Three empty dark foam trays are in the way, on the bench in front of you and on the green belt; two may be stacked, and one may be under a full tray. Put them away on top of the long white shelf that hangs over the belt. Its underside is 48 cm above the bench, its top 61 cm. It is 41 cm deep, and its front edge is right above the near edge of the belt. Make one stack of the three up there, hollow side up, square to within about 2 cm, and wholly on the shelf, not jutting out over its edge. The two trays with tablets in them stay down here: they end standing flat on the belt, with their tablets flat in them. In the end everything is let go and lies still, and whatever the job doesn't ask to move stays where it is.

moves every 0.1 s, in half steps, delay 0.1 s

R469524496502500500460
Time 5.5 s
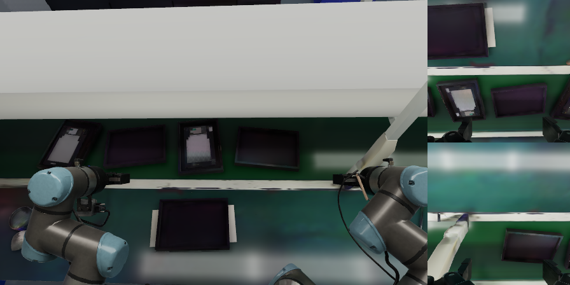C558 R596700341499588547400498503088 L414695344501587549400499503087

R439548495506500499460
R395582489510498499460
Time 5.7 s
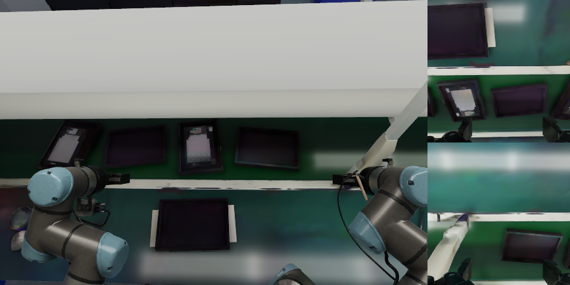C558 R595701341499588547400498503088 L414695344501587549400499503087

R360610486514498498490
R336628484516498498460
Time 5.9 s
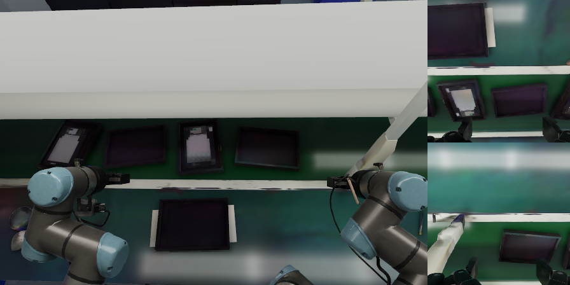C558 R590705340499588548400498502067 L414695344501587549400499503087

R321640482516498498476
R313646479518498499487
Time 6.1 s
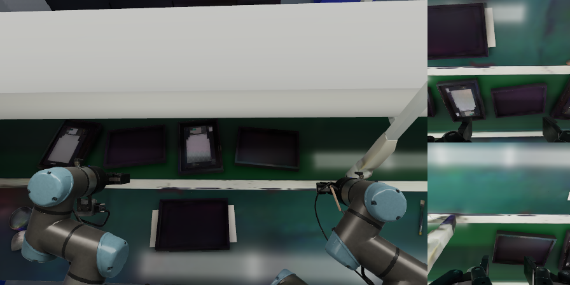C558 R580712340499586551400498502048 L414695344501587549400499503087

R309648478518498499487
R307648478518498499500
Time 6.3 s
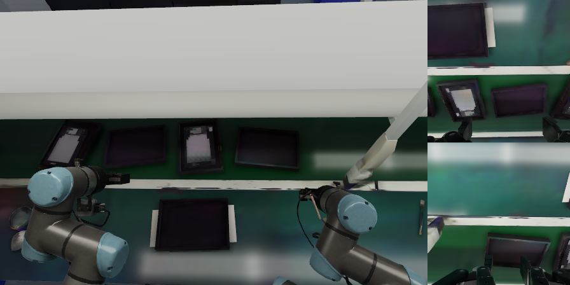C558 R569721339500584554400499501036 L414695344501587549400499503087

R306648476518498499500
R306650476518496499500
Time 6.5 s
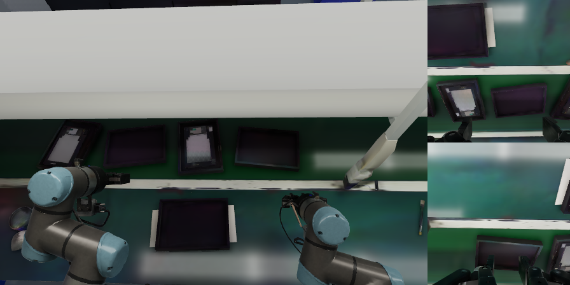C558 R558730338500582557400499501035 L414695344501587549400499503087

R306650474518496499500
R306650474520496499500
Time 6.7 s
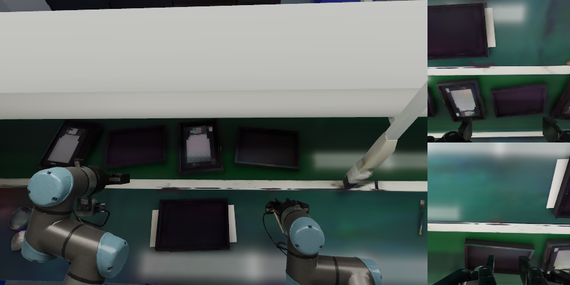C558 R546739337500580559400499500035 L414695344501587549400499503087

R306650472520498499500
R308648472520498499500
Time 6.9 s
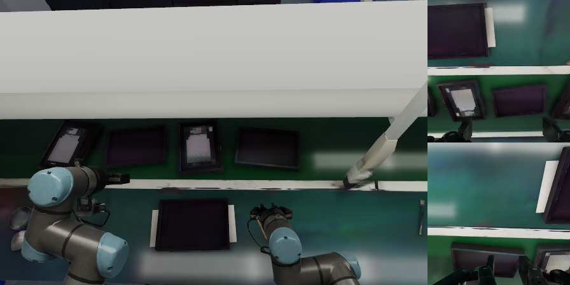C558 R535748336499578562400500499035 L414695344501587549400499503087

R310648471518498499500
R332630474516498500500
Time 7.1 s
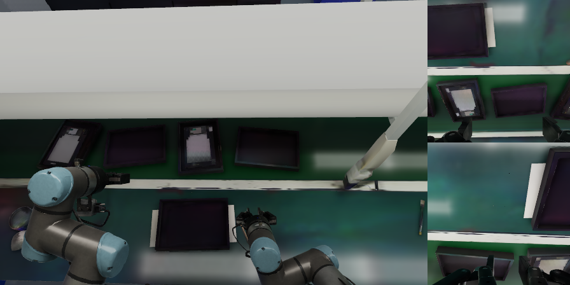C558 R523757335500576565400500499035 L414695344501587549400499503087

R355614477514498500500
R399578485510498501500
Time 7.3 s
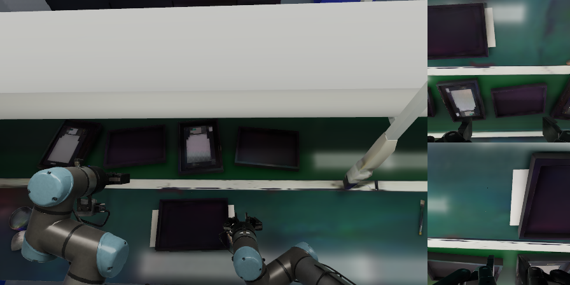C558 R513765333499573568400501499035 L414695344501587549400499503087

R436550489506500501500
R465526493
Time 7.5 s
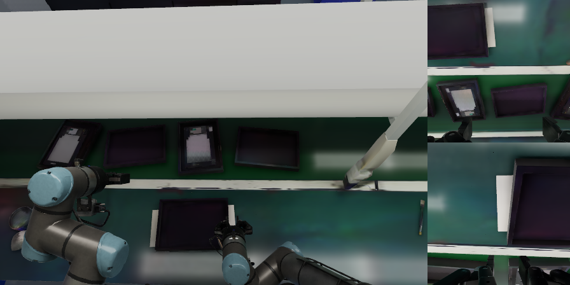C558 R506771332499572570400501498035 L414695344501587549400499503087

R481512497
R492506499
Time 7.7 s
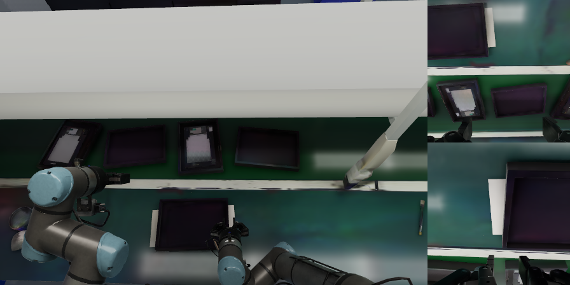C558 R503773332499571570400500498035 L414695344501587549400499503087

R496502501
hold
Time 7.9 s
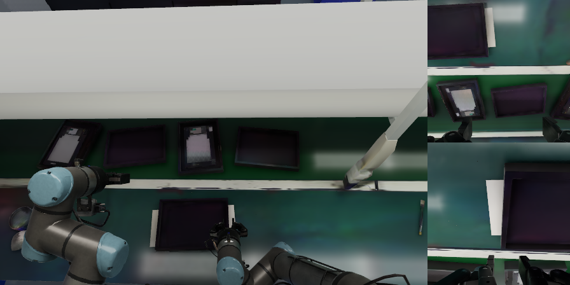C558 R503773332499571570400500498035 L414695344501587549400499503087

hold
hold
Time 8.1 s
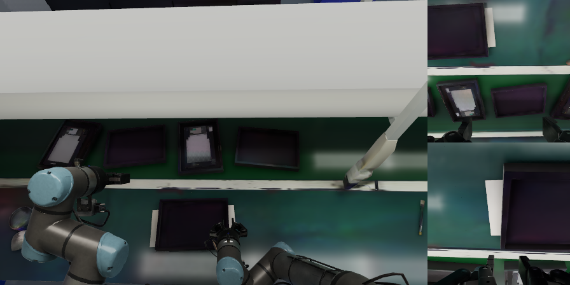C558 R502773332499571570400500498035 L414695344501587549400499503087

hold
R499526508
R498554516
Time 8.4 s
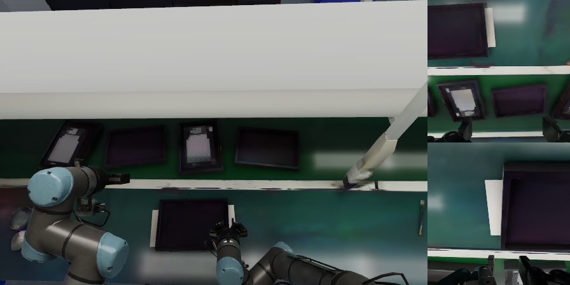C558 R502773332499571570400500498035 L414695344501587549400499503087

R498582525
R498604531
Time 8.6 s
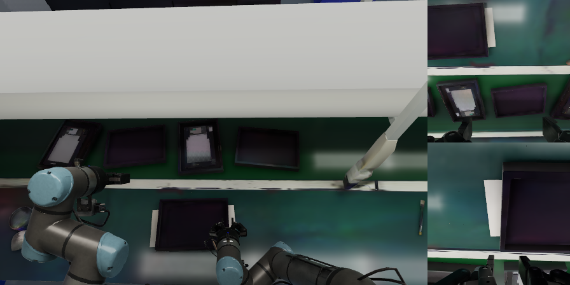C558 R502776333499571571400500498035 L414695344501587549400499503087

R500604530
R502598528
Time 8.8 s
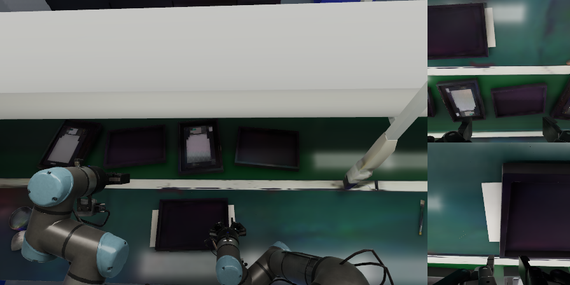C558 R502781334499571571400500498035 L414695344501587549400499503087

R502588526
R502578524
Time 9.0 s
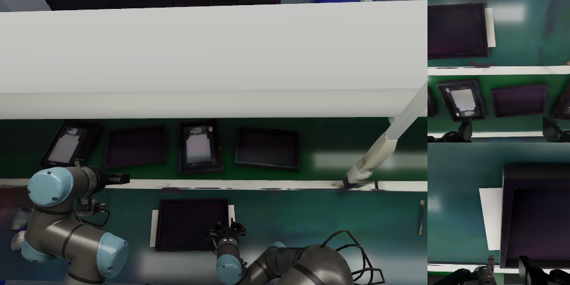C558 R502787336499571570400500498035 L414695344501587549400499503087

R501556518
R500538512
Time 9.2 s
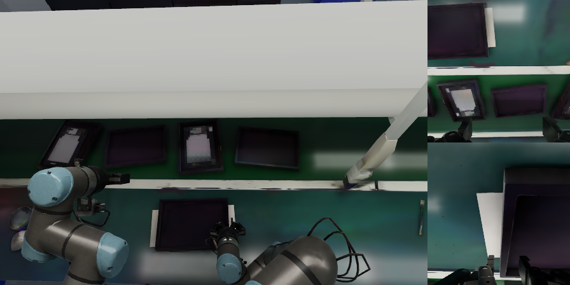C558 R502792338499571570400500498035 L414695344501587549400499503087

R501522506
R500510502
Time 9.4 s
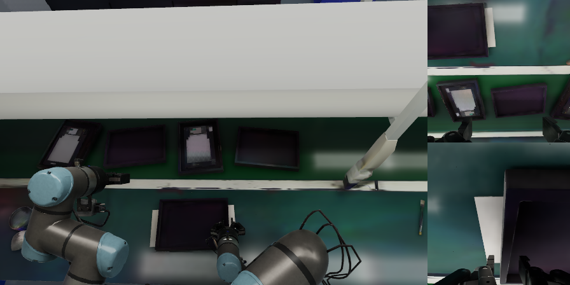C558 R502795339499571570400500498035 L414695344501587549400499503087

R500506500
hold
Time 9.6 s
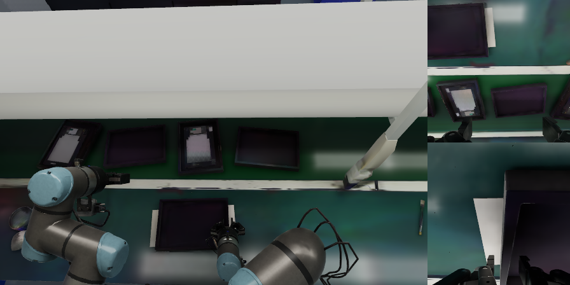C558 R502795339499571570400500498035 L414695344501587549400499503087

hold
hold
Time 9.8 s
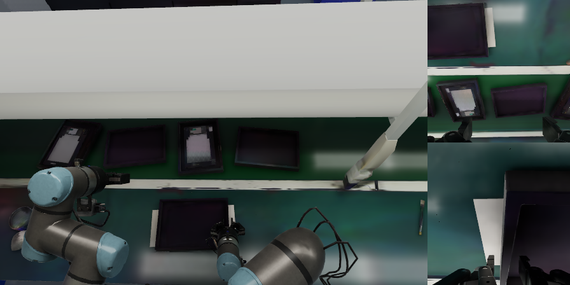C558 R502796339499571570400500498035 L414695344501587549400499503087

hold
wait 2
R500498500502500500466
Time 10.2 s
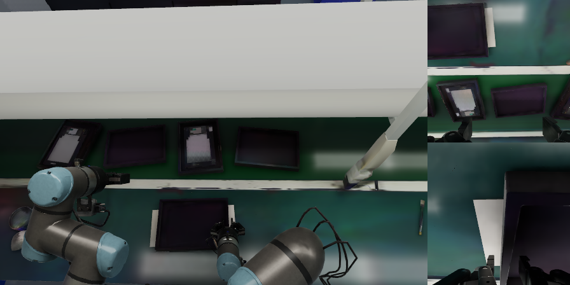C558 R502796339499571570400500498035 L414695344501587549400499503087

R500500500502500500466
R500500500502500500466
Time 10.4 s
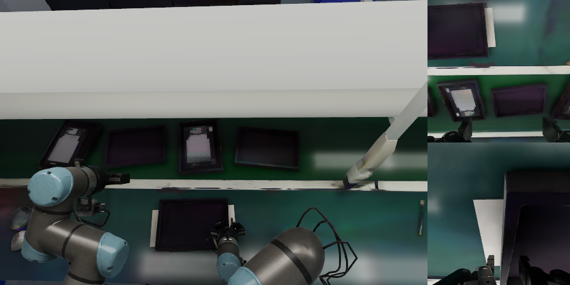C558 R502796339499571570400500498035 L414695344501587549400499503087

hold
R502500500500500500479
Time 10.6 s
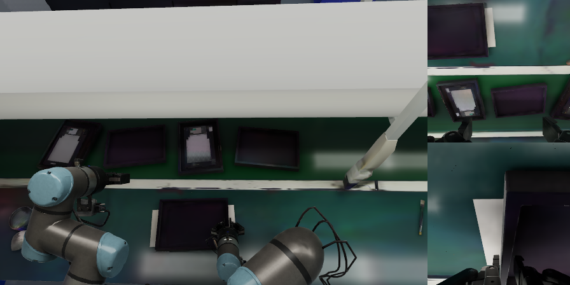C558 R502796339499571571400500498016 L414695344501587549400499503087

R500500500500500500489
R502500500500500500489
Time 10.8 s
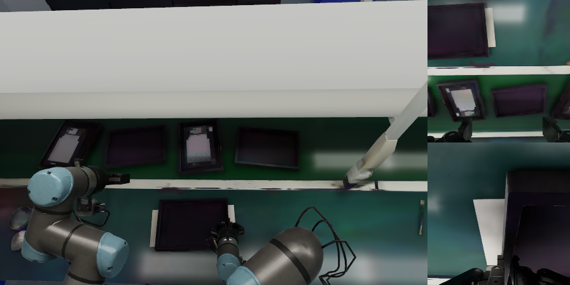C558 R502796339499570571400500498011 L414695344501587549400499503087

R500500500500500500489
R500466500
R500430500
R502384502
R505350503
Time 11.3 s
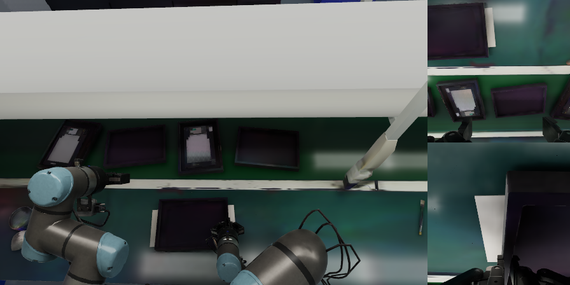C558 R502793339499571571400500498011 L414695344501587549400499503087

R513320506
R520298511
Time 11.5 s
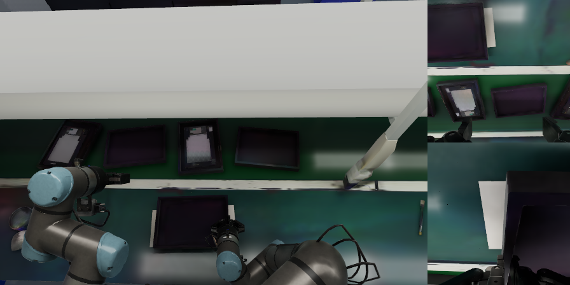C558 R502785339499571571400501498011 L414695344501587549400499503087

R526282514
R533272515500502502490
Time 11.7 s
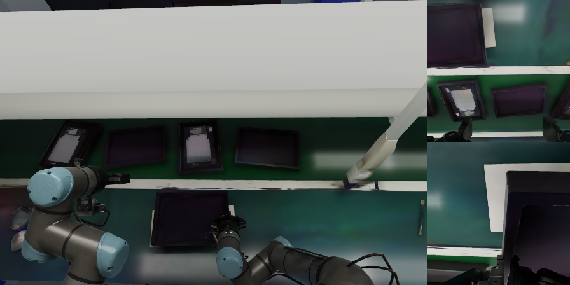C558 R503773340499571571400501498011 L414695344501587549400499503087

R537266517
R539264517
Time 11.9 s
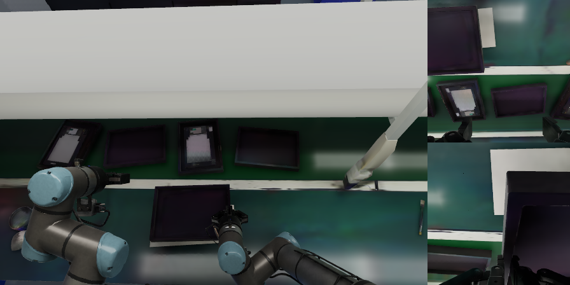C558 R505760341499571571400500499011 L414695344501587549400499503087

R541262516
R541260516
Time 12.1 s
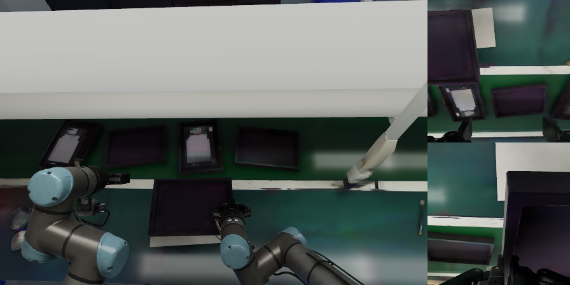C558 R507746342499571571400500499011 L414695344501587549400499503087

R541260518500502500490
R543260518
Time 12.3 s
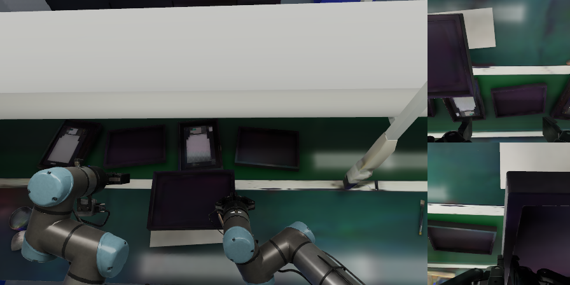C558 R509732343499571571400500499011 L414695344501587549400499503087

R543260518
R543260516
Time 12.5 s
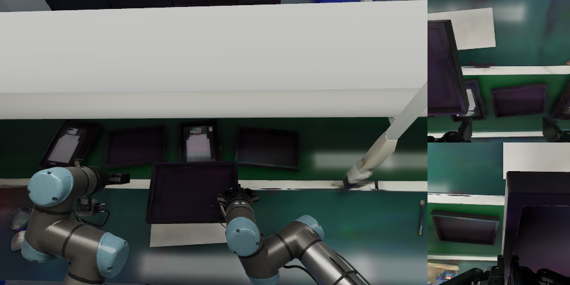C558 R511718345500571571400500500011 L414695344501587549400499503087

R541260516
R541258516500502500490
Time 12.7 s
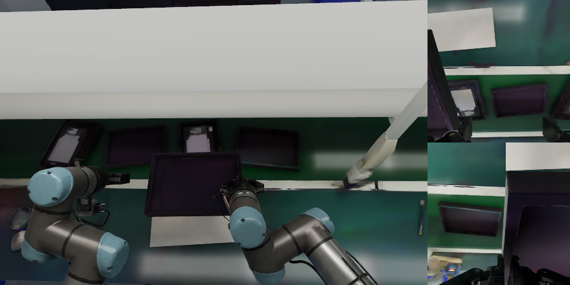C558 R514704346500571571400500500012 L414695344501587549400499503087

R541258516
R541260516
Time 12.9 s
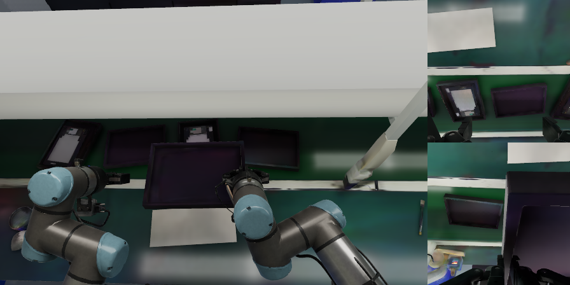C558 R516690347500571571400500500012 L414695344501587549400499503087

R541260518
R542264522500502500490
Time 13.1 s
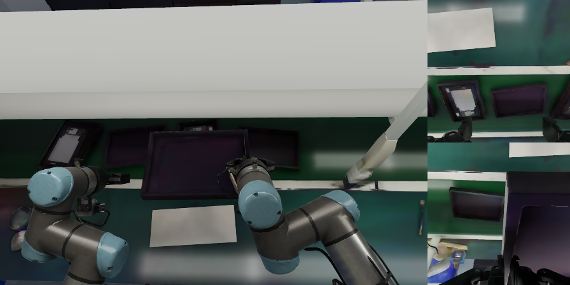C558 R518675349500571571400500500012 L414695344501587549400499503087

R541272546
R543282571
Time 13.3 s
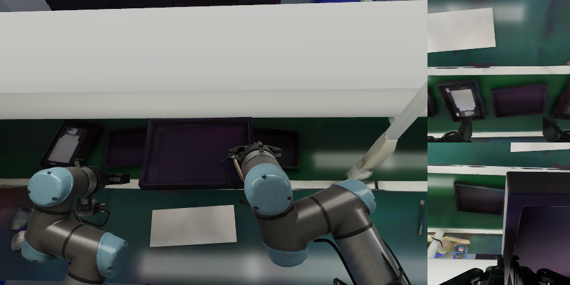C558 R521661350501571570400500501012 L414695344501587549400499503087

R541316613
R538348650500502500490
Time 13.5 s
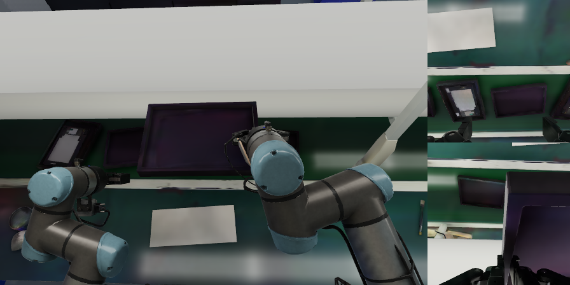C558 R523648354501571570400500501012 L414695344501587549400499503087

R533394685
R531432708
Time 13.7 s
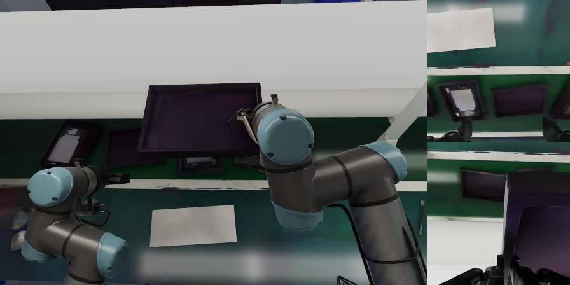C558 R525638362501571570400500501012 L414695344501587549400499503087

R527462722
R526480731
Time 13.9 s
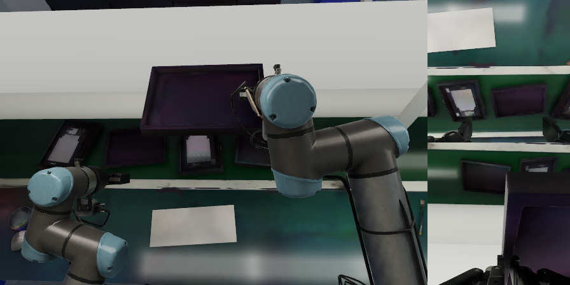C558 R527633374501571570400500502012 L414695344501587549400499503087

R525490735
R523496737500502500490
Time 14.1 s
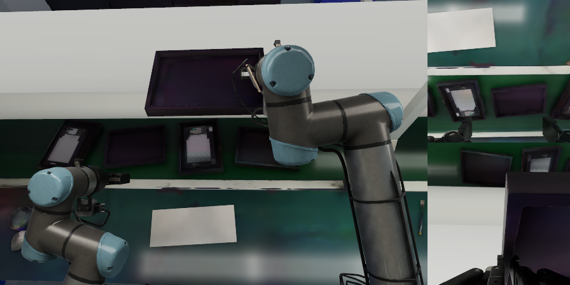C558 R528632388501571570400500502012 L414695344501587549400499503087

R521508725
R521520711
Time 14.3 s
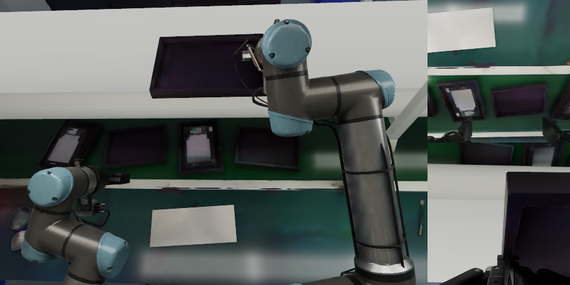C558 R530631402502571570400500502012 L414695344501587549400499503087

R516538661
R511554618
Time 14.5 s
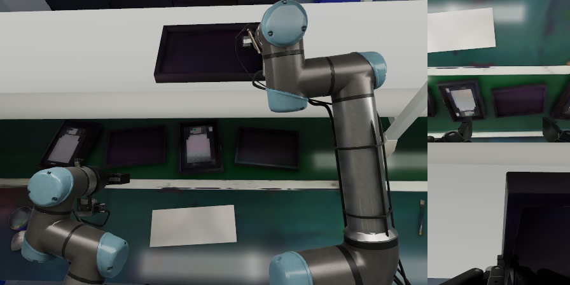C558 R531632415502571570400500502012 L414695344501587549400499503087

R507564574
R505566546
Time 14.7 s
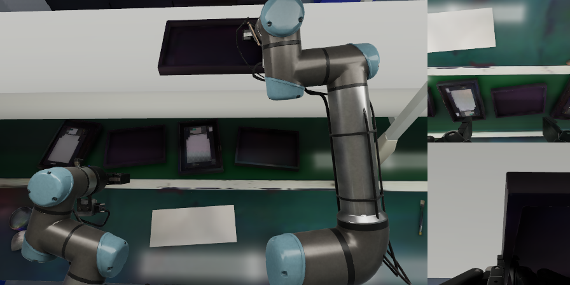C558 R532635423502571570400500503012 L414695344501587549400499503087

R504554526
R502536514
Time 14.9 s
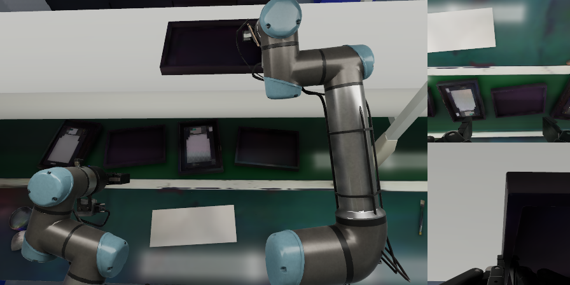C558 R532640427502571570400500503012 L414695344501587549400499503087

R503516504
R502504500
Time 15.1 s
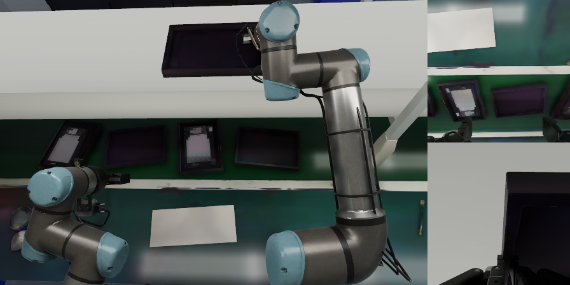C558 R532643428502571570400500503012 L414695344501587549400499503087

hold
R502496498
